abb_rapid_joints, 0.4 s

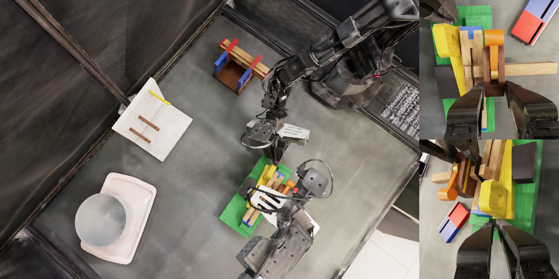R joints -30 5 52 81 51 -101, 7 -127 54, -55 58 -60, 82 27 -50, 0. L joints -7 26 -7 4 59 -14, -53 -39 79, 2 -21 -98, -100 -6 -1, 24. Camera 97 35 766, 12 -14 -98, -77 -64 0
T_ROB_R: MoveAbsJ [-29.6,5.5,52.5,80.8,51.1,-100.6], vmax, fine, tool0;
T_ROB_R: g_MoveTo 0.0;
T_ROB_L: MoveAbsJ [-6.8,26.4,-7.1,4.0,58.6,-13.8], vmax, fine, tool0;
T_ROB_L: g_MoveTo 23.7;

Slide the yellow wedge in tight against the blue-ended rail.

T_ROB_L: MoveAbsJ [-5.8,32.7,-16.4,3.7,61.5,-12.6], vmax, fine, tool0;
T_ROB_L: g_MoveTo 0.0;
